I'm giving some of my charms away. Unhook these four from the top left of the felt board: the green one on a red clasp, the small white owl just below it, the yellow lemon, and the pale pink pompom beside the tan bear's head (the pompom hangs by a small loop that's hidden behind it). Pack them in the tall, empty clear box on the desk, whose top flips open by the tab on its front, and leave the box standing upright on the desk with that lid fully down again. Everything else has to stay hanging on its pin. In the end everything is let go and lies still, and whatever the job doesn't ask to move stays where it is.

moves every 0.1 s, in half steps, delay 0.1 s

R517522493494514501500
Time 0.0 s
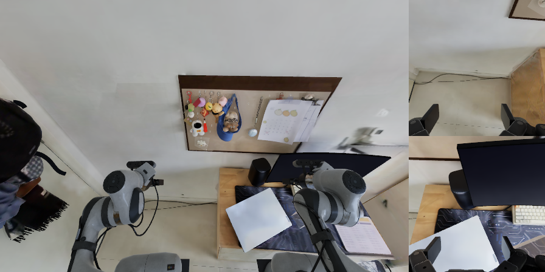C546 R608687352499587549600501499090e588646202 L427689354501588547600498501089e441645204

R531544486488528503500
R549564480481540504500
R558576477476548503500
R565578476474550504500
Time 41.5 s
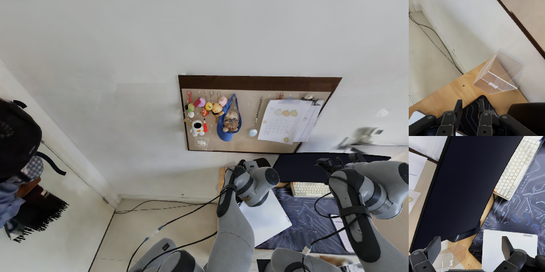C546 R639674354497585552540548422089e583635215 L548721372479586546562475575027e491638247

R514496504492502495500 L509584550556506525500
R514498504492502495500 L493594555560508527500
R514498504492502495500 L481600562563508528500
R514496504492502495500 L476598565565508527500
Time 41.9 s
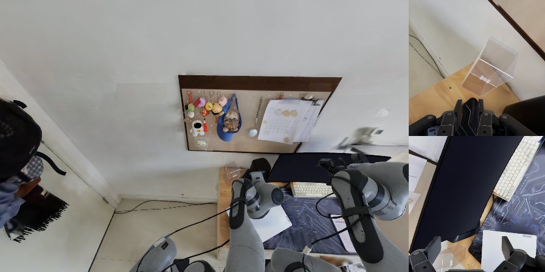C546 R639674354497585552541548422089e583635215 L552736376476573564568466565027e502652241

R514496504492502495500 L477594567565510527500
R514496504492502495500 L479590566565510527500
R514496504492502495500 L481586567564512525500
R514496504492502495500 L484552556551508519500
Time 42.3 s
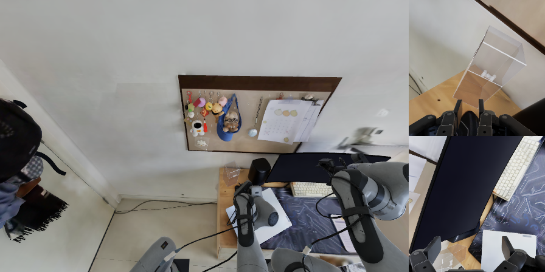C546 R639674353497586552541548422089e583635215 L551754381473552581575459552027e511675234

R515496505494502494500 L490516546537506511500
R513498506495502496500 L499486533524504505500
R510502508 L502472520514502501500
R509504507 L501470513508500498500
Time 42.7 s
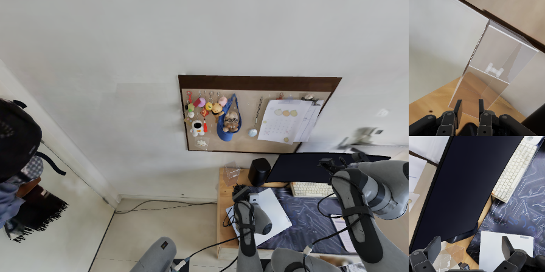C546 R640673353499586551542546422089e583635215 L550759385473539588579458544027e514692232

R507504508 L497472511508500498500
R507504508 L494478510506498499500
R507504508 L493482509506498499500
R507504508 L493482509506498499500
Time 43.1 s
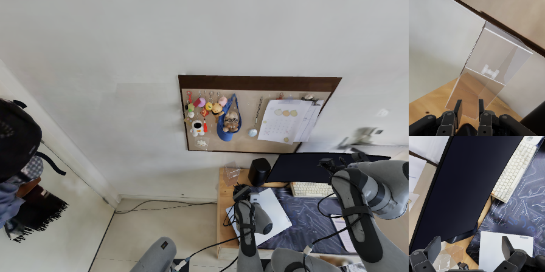C546 R640673353499586550542546422089e583634215 L551758386473539588579457543027e514692232

R507504508 L492482510506498499500
R506502506 L491482508506498499500
R506502506 L491482508506498499500
R502500503 L491482508506498499500
L491482508506498499500
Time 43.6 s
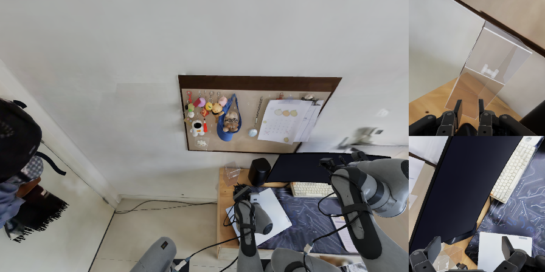C546 R641674354499587549542545421089e583634216 L551758386473539588579457543027e514692232

L491482508506498499500
L491484508506498499500
L490488506
L490492503
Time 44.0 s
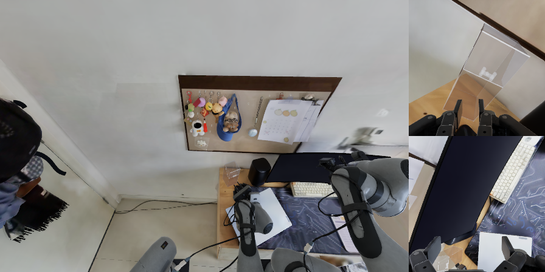C546 R641674354500587549542545421089e583633217 L551756386473539588579456543027e514692232

L490494503
L490496503
L490496503
L490496503
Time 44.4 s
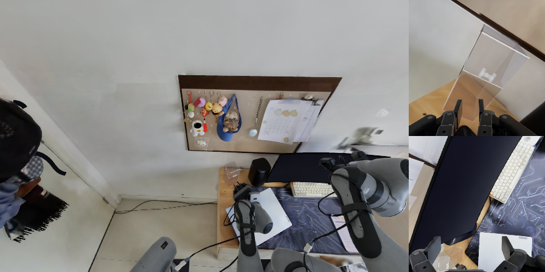C546 R641674354500587549541545421089e583633217 L550756386473539588578456543027e514692232

L490496503
L492496502
L491496501
L493496500
L495496499
L496496498
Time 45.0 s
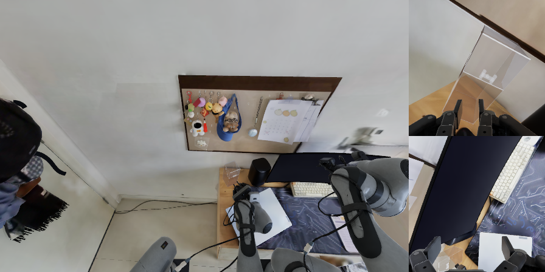C546 R641674354500587549541545421089e583633217 L550756387473537589579456543027e515693232

L496496498
L496496498
L495498499
L494498497
L495500499
L496500498
hold
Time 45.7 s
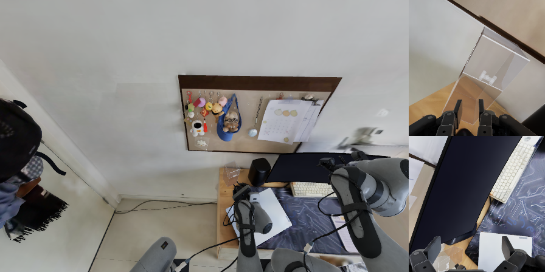C546 R641674354500587549541545421089e583633217 L550756387473537589579455543027e514694232

hold
L491500512
L485502523
L486502524501500502500
L488506530
L493506532
L495506531501502502500
